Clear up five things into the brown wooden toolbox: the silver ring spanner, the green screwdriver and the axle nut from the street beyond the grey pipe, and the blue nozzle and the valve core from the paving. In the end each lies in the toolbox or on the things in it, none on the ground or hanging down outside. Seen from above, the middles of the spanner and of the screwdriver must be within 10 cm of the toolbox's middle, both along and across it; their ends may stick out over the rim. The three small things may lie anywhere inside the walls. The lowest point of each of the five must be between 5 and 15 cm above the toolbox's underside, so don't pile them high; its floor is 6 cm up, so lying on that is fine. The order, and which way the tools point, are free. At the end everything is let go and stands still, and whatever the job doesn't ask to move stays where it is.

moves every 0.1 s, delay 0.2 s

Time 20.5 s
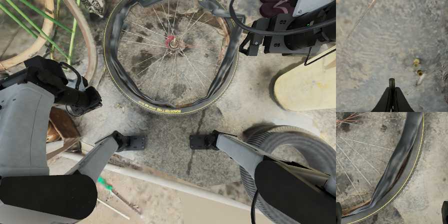C580 R561563308500589545600501500098 L420612277499600508579496561005

L455461459498461500496
L454464460499462500496
L452469460499462499496
L449472459500461500496
L446478459500460500496
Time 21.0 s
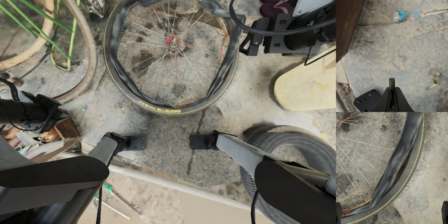C580 R561563308500589545600501500098 L399596262492599508537495593005

L444483459500459500496
L443492460500458498496
L443498460500457497496
L447509465500458495496
L451516470499460494496
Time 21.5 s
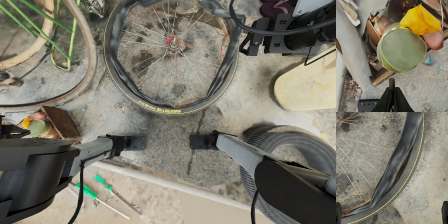C580 R561563308500589545600501500098 L373590246489599505479493597005

L460526483499465493496
L466532492498469494496
L478534497498477496496
L485533498498484499496
L496528496497491498496
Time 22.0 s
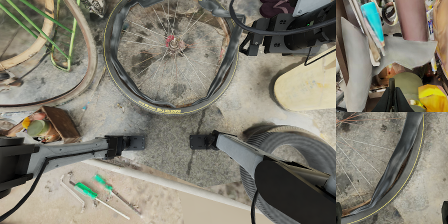C580 R561563308500589545600501500098 L361601242498600503446497584005

L505526496497495495496
L504517496497497496496
L502512496497498497496
L500508496497498498496
L500507496497499497496
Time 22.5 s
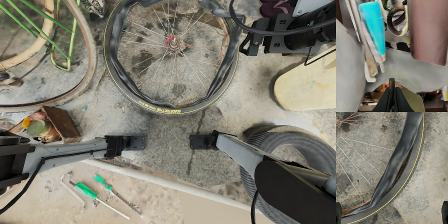C580 R561563308500589545600501500098 L361607242499600502440497580005

L501507496497499497496
L502507496497499497496
L502507496497499497496
L502507496497499497496
L502506496497499497496
L502506496497499497496
L502506496498499497496
L502506497498499497496
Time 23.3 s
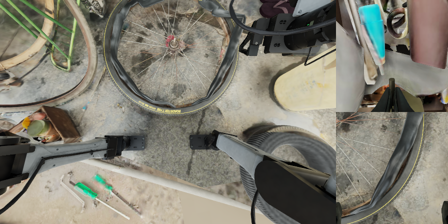C580 R561563308500589545600501500098 L360607242498600502440497580005

L502506497498500497496
L502506497498500497496
L502506497498500497496
L502505497498500497496
L502505497498500497496
L502504498
L501502498
L501502498
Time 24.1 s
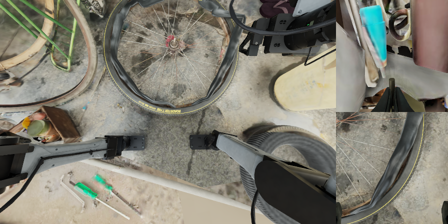C580 R561563308500589545600501500098 L360608242499600501439499580005

L501502498
L501502498
L501502498
L501502498
L501502499
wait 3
L503500499500500498514
L506500499500500497509
L509492501500499495506
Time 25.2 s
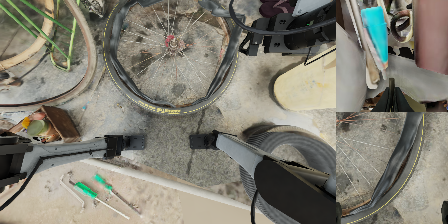C580 R561563308500589545600501500098 L360609241500600500439500580007

L510484502500499495500
L506468494501503501504
L503456486503508507500
L509464464504518513512
L515473446504526519509
